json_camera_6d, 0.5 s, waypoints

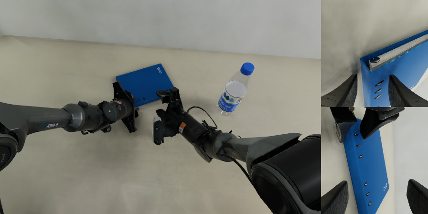R -1 -13 637, -54 -48 70, 2 -83 -56, 63. L -96 -10 697, 25 -15 96, -31 -95 -7, 34. Camera 622, 0 -50 -86
{"right": {"position": [-0.001, -0.013, 0.637], "rotation": [-0.844, 0.286, -0.453, 0.016, -0.831, -0.555], "gripper": 0.063}, "left": {"position": [-0.096, -0.010, 0.697], "rotation": [-0.916, 0.283, 0.284, -0.315, -0.946, -0.072], "gripper": 0.034}}

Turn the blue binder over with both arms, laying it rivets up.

{"right": {"position": [-0.001, -0.013, 0.637], "rotation": [-0.845, 0.286, -0.452, 0.015, -0.832, -0.554], "gripper": 0.062}, "left": {"position": [-0.105, 0.001, 0.707], "rotation": [-0.924, 0.287, 0.254, -0.310, -0.949, -0.052], "gripper": 0.026}}
